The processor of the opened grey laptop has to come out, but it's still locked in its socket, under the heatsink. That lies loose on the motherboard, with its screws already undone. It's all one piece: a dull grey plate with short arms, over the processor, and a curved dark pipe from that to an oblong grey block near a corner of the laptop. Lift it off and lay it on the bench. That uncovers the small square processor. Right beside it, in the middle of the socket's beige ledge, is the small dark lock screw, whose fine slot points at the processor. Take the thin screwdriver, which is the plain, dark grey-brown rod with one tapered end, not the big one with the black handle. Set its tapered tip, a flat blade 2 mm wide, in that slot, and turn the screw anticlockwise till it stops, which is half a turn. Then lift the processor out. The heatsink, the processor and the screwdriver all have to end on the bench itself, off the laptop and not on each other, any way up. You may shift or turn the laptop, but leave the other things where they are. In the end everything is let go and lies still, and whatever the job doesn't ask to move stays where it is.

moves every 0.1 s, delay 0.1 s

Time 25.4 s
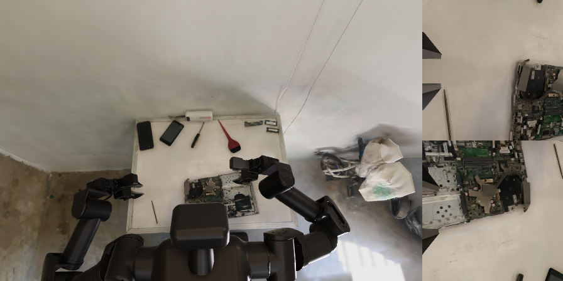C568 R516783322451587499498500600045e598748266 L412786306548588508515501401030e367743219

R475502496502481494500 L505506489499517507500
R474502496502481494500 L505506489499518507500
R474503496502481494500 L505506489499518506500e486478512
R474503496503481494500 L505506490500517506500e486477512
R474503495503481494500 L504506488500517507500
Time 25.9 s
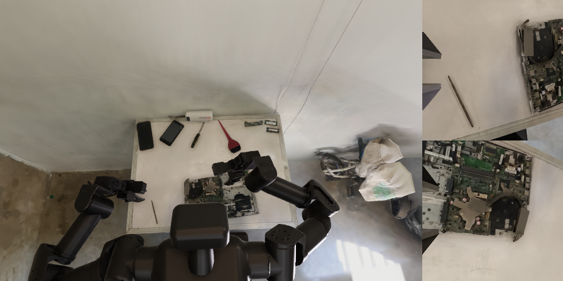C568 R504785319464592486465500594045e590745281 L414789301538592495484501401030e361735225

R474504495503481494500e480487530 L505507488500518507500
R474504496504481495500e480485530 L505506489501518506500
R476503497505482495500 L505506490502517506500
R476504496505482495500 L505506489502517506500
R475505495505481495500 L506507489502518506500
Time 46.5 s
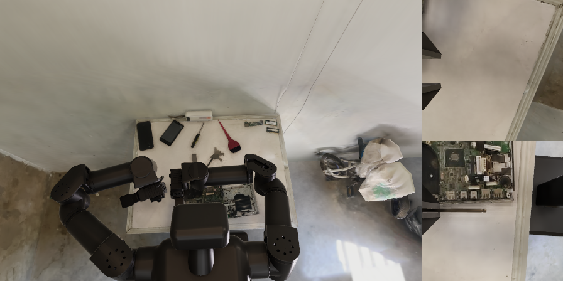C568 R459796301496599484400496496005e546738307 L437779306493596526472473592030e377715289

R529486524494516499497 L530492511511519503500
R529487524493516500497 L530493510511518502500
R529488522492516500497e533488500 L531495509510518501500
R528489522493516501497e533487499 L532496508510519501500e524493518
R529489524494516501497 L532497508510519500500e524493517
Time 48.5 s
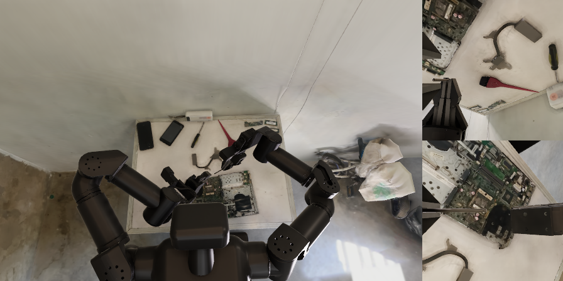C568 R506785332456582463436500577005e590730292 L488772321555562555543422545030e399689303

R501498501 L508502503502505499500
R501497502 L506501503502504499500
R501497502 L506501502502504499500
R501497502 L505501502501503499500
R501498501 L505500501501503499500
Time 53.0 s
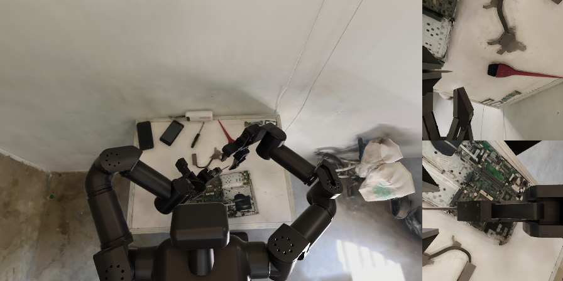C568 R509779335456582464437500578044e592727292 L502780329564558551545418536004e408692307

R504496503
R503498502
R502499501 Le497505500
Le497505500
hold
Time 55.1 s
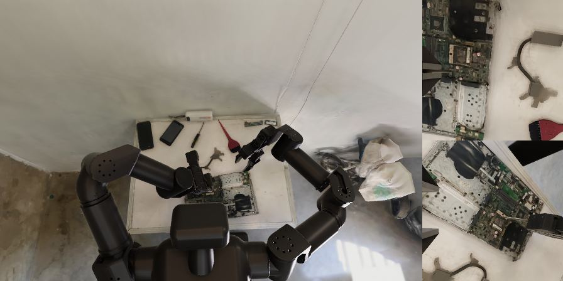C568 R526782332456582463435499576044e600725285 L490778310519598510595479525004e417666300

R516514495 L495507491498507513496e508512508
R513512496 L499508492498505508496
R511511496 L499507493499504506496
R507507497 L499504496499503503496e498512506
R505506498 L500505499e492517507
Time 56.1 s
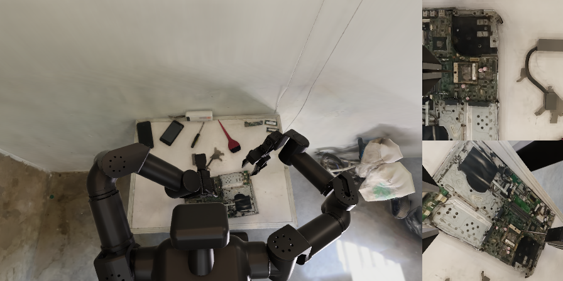C568 R534789330457582462434500575044e602725282 L488784307505600507599494515004e420673304

R505506498 L500505499500500501496
R503505498 L500503500
R502503498
R501502499
R500502499
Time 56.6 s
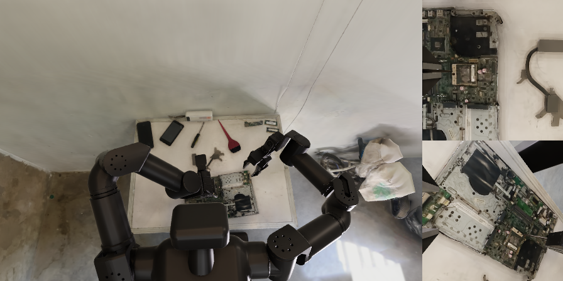C568 R535790329457582462434500575044e602725281 L488785306504600507599495516004e420675305

R500502499
hold
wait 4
L502500501
L504499502
L504499501
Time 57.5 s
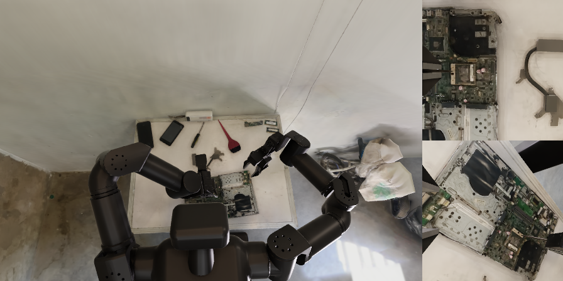C568 R535790329457582462434500575044e602725281 L488785307504600507599495516004e420675305

L502501499
L501502498e497506502
L501502498e496507502
L501502498
L501502498
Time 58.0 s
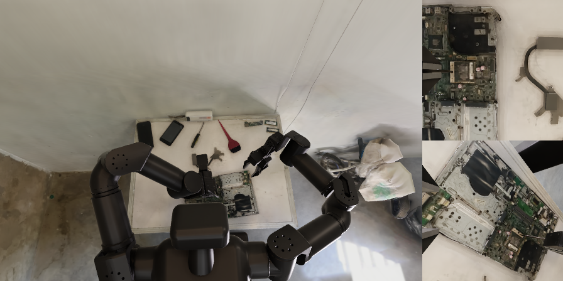C568 R535790329457582462434500575044e602725281 L489786307504600507599495515004e420677306

L501502499
hold
hold
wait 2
L500502499
L500503498
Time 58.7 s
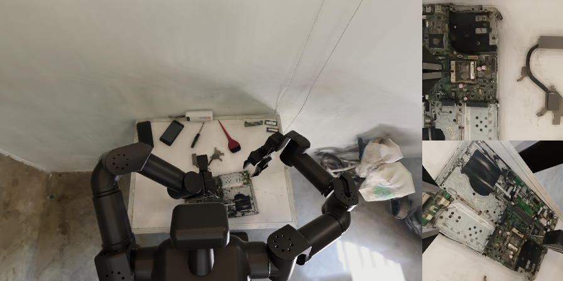C568 R535790329457582462434500575044e602725281 L489786307504600507599495516004e421678306

L499504498
L499504498
L499504498
L499504498
L499503498
L499503498
L499503498
L499503498
L499503498
L499503498
L499503498
L499503498
L499503498
L499503498
L499503498
L499501499
L500498501
L499496501
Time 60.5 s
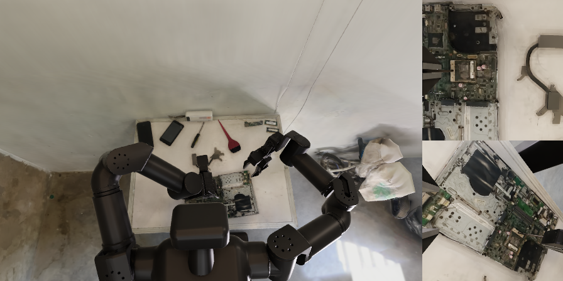C568 R535790329457582462434500575044e602725281 L489786307504600507599495515004e421678306

L498495501
L499497501
L500499499
L500500499
L500501499
L500501499
L500502499
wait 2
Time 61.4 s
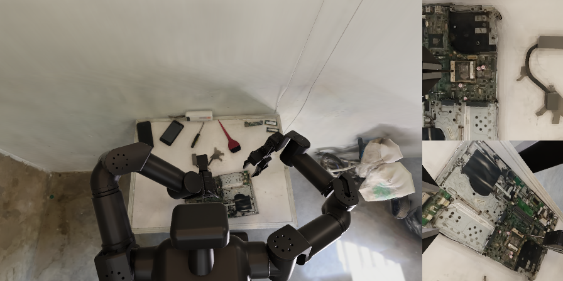C568 R535790329457582462434500575044e602726281 L489786307504600507599495515004e420678306

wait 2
L500501499
L500503498
L500503498
L500503498
L500502499
hold
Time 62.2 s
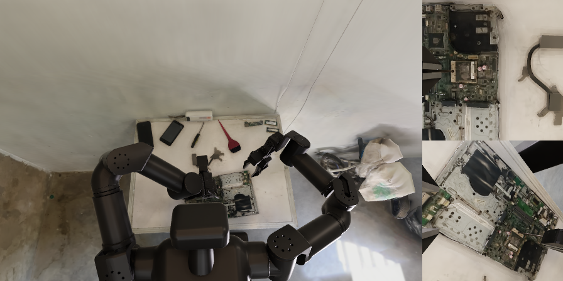C568 R535790329457582462434500575044e602726281 L489787306504600507599495515004e421678306

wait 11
L499502499500498500496
L499503499500497499496
L499503499499494499496
L499504499499491499496
L499504499499491500496
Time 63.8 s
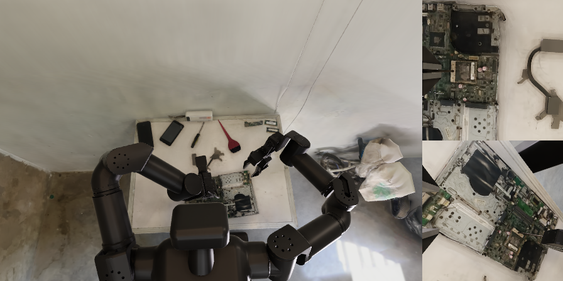C568 R535790329457582462434500575044e602726281 L489787306504600508597494523004e420680307

L499504499499491500496
L498503499499491499496e494515504
L498503498499491499496e492517504
L499504498499491499496
L499503498499491499496
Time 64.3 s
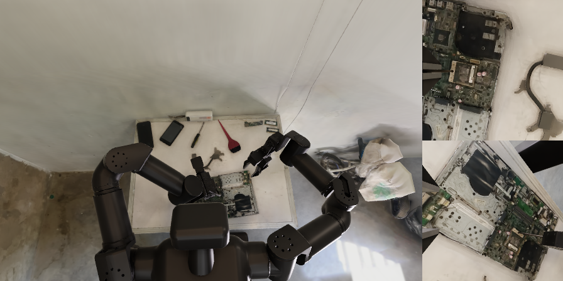C568 R535790329457582462434500575044e602726281 L489787306504600508592493537004e419684308

L499503498499491499496
L499503498498491499496
L499503499498491500496e495519503
L499503499499491500496e494521503
L499504498499491499496
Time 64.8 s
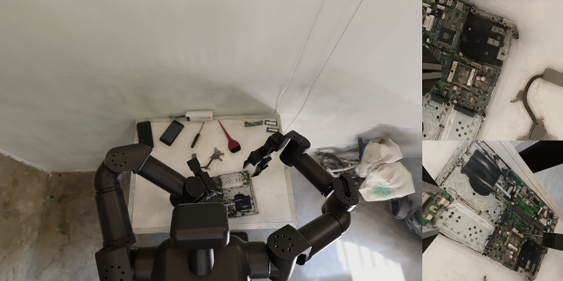C568 R535790329457582462434500575044e602726281 L489787306504600508585493552004e418690309

L498504498499491499496
L498503498499491499496
L498503499499491499496
L499503499498491499496
L499503499499491500496
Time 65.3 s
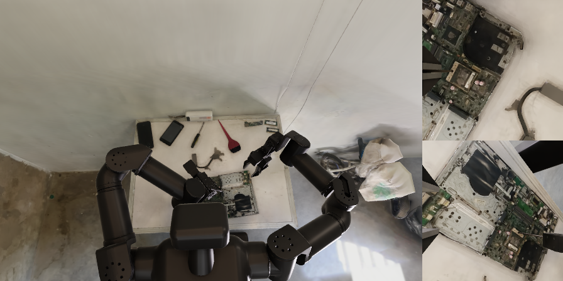C568 R535790329457582462434500575044e602726281 L488787306505600508577492563004e418696310

L499503499499491500496
L499503499499491499496e499518501
L498503499499491499496e498518500
L498504498499492499496
L499504499499493500496
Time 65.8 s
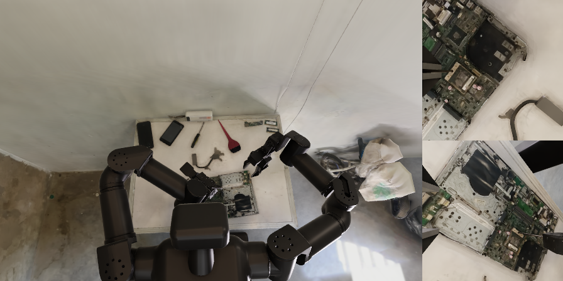C568 R535790329457582462434500575044e602726281 L488787306505600508567491574004e418702310

L499503499499493500496
L499503499499492500496
L498503499499492500496
L498504499499493500496
L498504499499493500496
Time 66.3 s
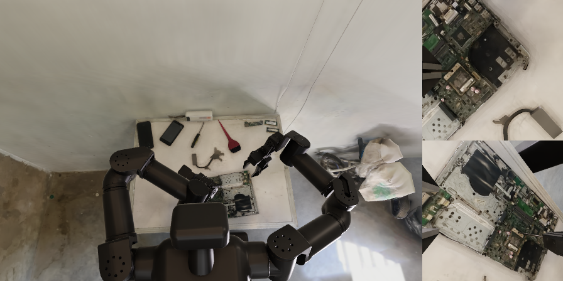C568 R535790329457582462434500575044e602726281 L488787306504600508557491582004e419708310

L499503499499493500496e502505500
L499503499499493500496e503504500
L498503499499493500496
L498503499499493499496
L499504498499493499496
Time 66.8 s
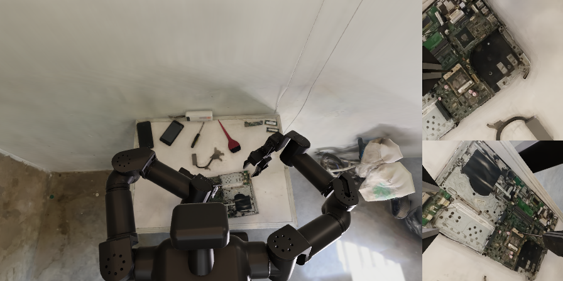C568 R535790329457582462434500575044e602726281 L488787306505600508548491587004e420711310

L499503499499493500496
L499503499499494501496
L499503499499494500496
L499503499499493500496
L499503499499493500496
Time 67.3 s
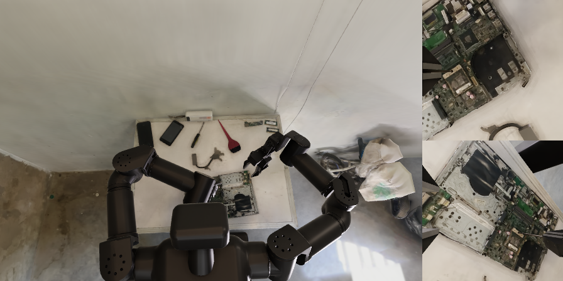C568 R535790329457582462434500575044e602726281 L488787306505600508537491592004e422710311

L499503499498493500496
L498503499498493500496
L499503499499493500496e502496501
L499503499499493500496e502492501
L499503499499493500496
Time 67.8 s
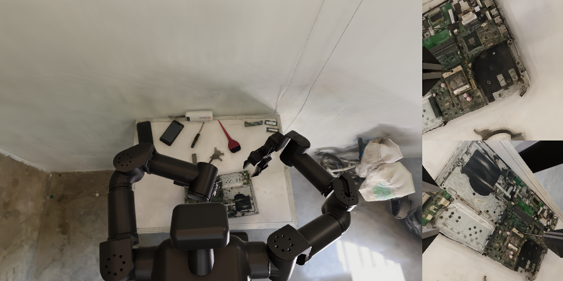C568 R535790329457582462434500575044e602726281 L488787306505600508526492596004e423708311

L498504499499494500496
L499504499499494500496e502484501
L499504498499493500496e502478501
L497503499500493501496
L495503499499493501496
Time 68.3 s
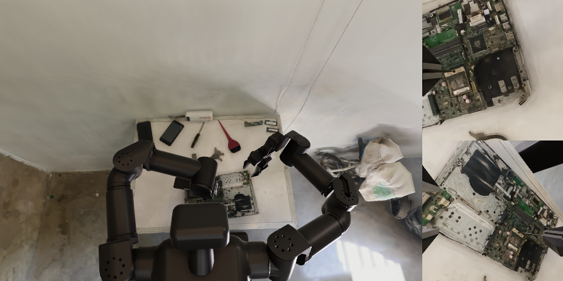C568 R535790329457582462434500575044e602726281 L489787305506600508514492599004e424702311

L496503499499493501496
L496503499499493501496e501483499
L495503499499493501496e501483499
L495503499499494501496
L495503499499494501496
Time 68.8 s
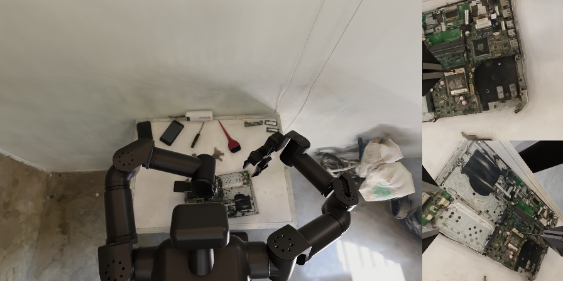C568 R535790329457582462434500575044e602726281 L489787305506600507503492600004e424697311

L496503499499493501496
L496503499499496501496
L495503499
L495503498
L496503498
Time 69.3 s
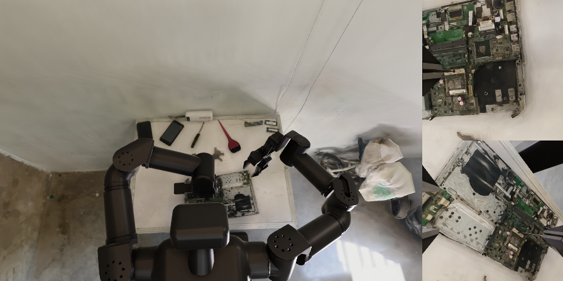C568 R535790329457582462434500575044e602726281 L489787305506600507497493600004e424696311

L496503499
L496503499
L495503498
L495503498
L496503499
L496503499
L496503498
L495503498
L496503499
L496503499500498501496
L497504499500497501496
L497504499499495501496
L497504499499493501496
L497504499499492500496
L497504499499493500496e495508500
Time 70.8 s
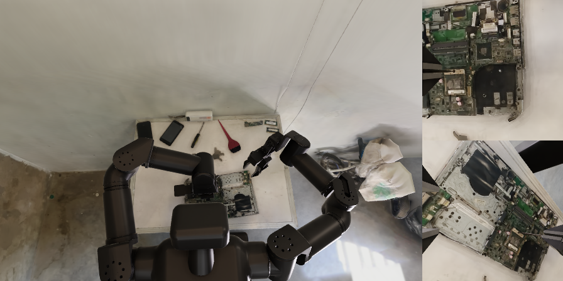C568 R535790329457582462434500575044e602726281 L489787305505600508488493599004e423696311

L497504499499492500496e494510500
L497504499499492500496
L497504499499492500496
L497504499499491500496
L497504499499491500496
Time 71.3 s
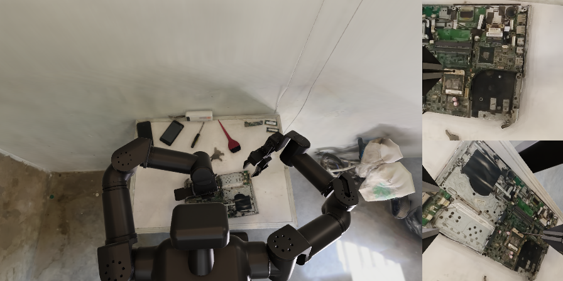C568 R535790329457582462434500575044e602726281 L489787305505600508474493596004e421698311

L497504499499491500496e493510500
L497504499499491500496e493512500
L497504498498490500496
L497504498498490500496
L497504499499490500496
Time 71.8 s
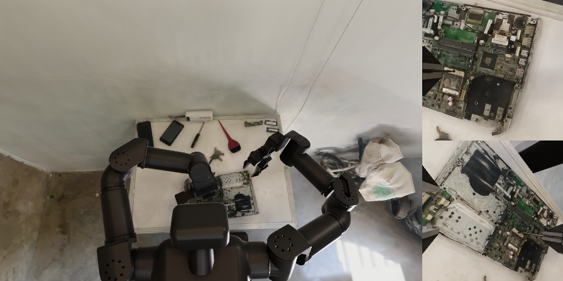C568 R535790329457582462434500575044e602726281 L489787305505600508459495591004e418700310

L497504498499490500496
L497504498499490500496e491512498
L497504498499490500496e490514498
L498504498498490499496
L498504498498490499496
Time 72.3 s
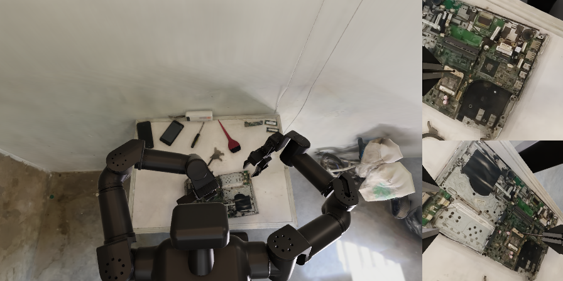C568 R535790329457582462434500575044e602726281 L489787305505600508444496583004e415703310

L498504498499489500496
L498504498499489500496
L498504498499490500496
L497504498499490499496
L497504498499490499496e490513497
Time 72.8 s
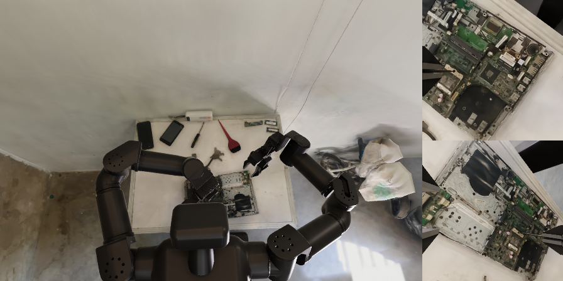C568 R535790329457582462434500575044e602726281 L489787305505600509430497571004e412705309

L498504498498490500496e491515497
L498504497498490500496
L498504497498490499496
L498504497498489499496
L498504497499489500496
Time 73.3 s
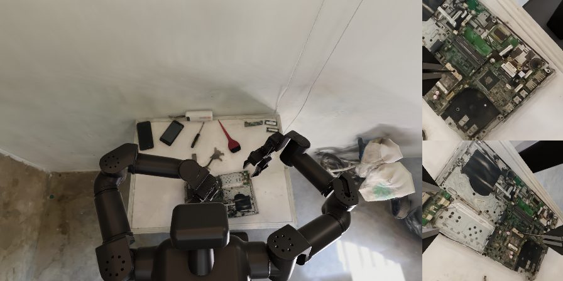C568 R535790329457582462434500575044e602726281 L489787305505600508418499557004e408709308

L498504497499490500496
L498504497498490499496
L498504498498490499496
L499504497498490500496
L499504497498490500496
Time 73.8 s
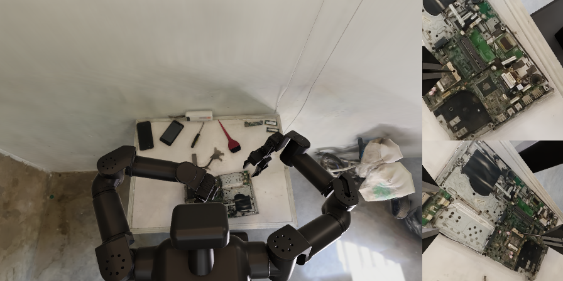C568 R535790329457582462434500575044e602726281 L489787305505600508409501542004e405712307

L499504497499490499496
L498504497499490499496
L499504497498490499496
L499504497498490500496
L499504497498490500496
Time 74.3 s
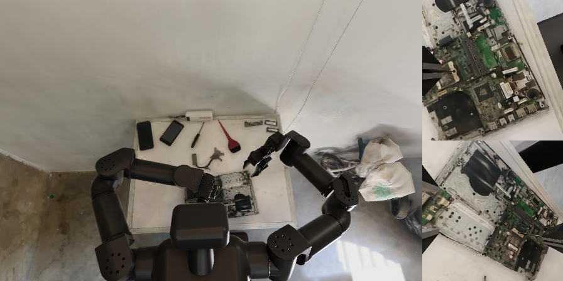C568 R535790329457582462434500575044e602726281 L489787305504600508403502526004e403715306

L499504497498490499496e495514495
L499504497498489499496e495514495
L499504497498489499496
L499504497499490499496
L499504497499490499496
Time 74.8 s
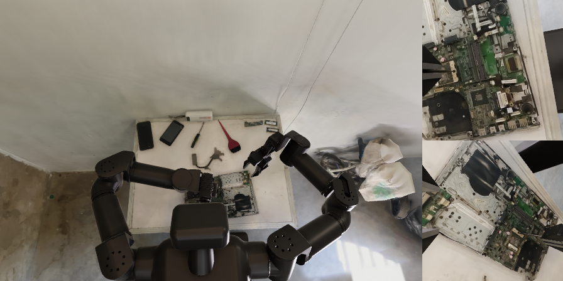C568 R535790329457582462434500575044e602726281 L489787305505600509400504508004e402719305

L499504497498490499496
L499504497498490499496
L500504497498490500496
L500504497498490500496
L500504497499490499496
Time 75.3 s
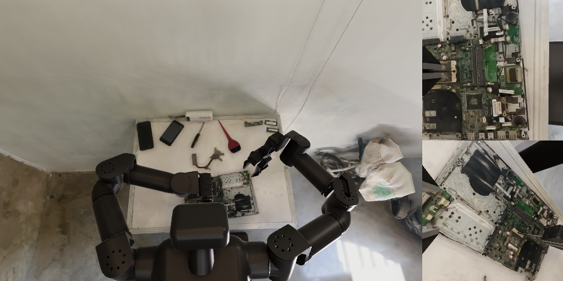C568 R535790329457582462434500575044e602726281 L489787305504600508401505490004e402722304

L500504497499491499496
L500504497498491499496
L500504497498490499496
L500504497499494500496
L500504497e501499501
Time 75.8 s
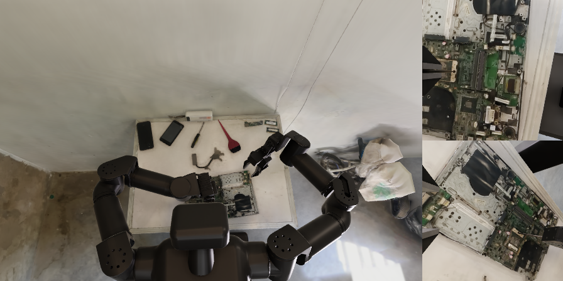C568 R535790329457582462434500575044e602726281 L489787305505600509404507475004e402724303

L500504497
L499504497
L499504497
L499504497
L499504497
L499504497
L499504497
L499504497
L499504497
L499504498
L499504498
L500502499
L500500500
L500498500
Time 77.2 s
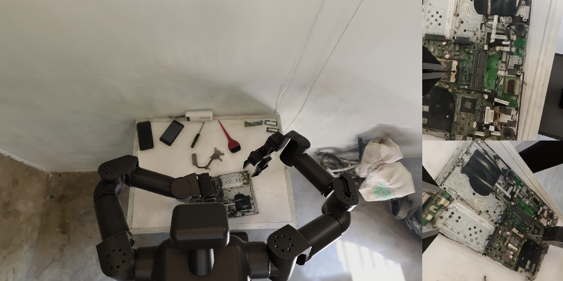C568 R535790329457582462434500575044e602726281 L489787305504600508403506475004e403723304

L500496499
L500489499
L499482499e499485503
L497478501498497498496e494484502
L494476502497495498496
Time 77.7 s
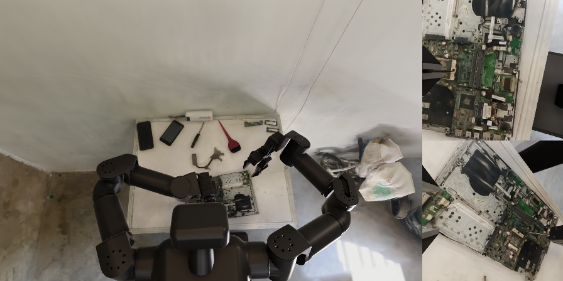C568 R535790329457582462434500575044e602726281 L489782303504600505404505474004e401721303

L488484501494490497496
L484492498491486496496
L481498497489484495496
L481499497489484494496
L480500497490484493496
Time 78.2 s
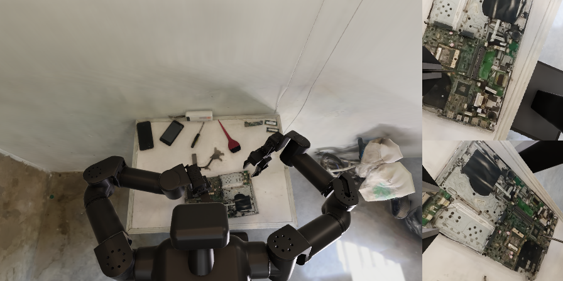C568 R535790329457582462434500575044e602726281 L481778302511599491412505452004e391721298

L480500496490484493496e471506476
L480501496490484493496e471506474
L480501497491484493496
L480503497491484492496
L480503497491484491496
